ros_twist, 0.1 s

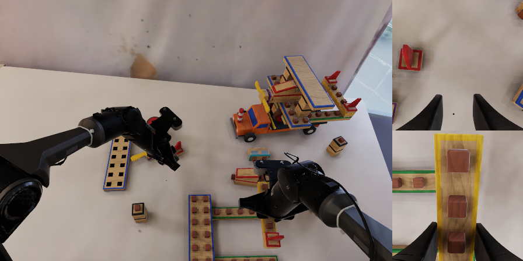R 254 -180 102, 9 4 -100, 12 -99 -3, 31. L 380 86 107, 22 -36 -91, -71 -69 10, 28. Camera 2 -36 733, 60 8 -79, 13 -99 0

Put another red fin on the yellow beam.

right_twist: {linear: {x: -0.033, y: -0.014, z: -0.055}, angular: {x: -0.09, y: 0.19, z: 0.01}}
right_gripper: {position: 0.000}
left_twist: {linear: {x: 0.061, y: 0.026, z: -0.013}, angular: {x: -0.02, y: -0.12, z: -0.13}}
left_gripper: {position: 0.028}
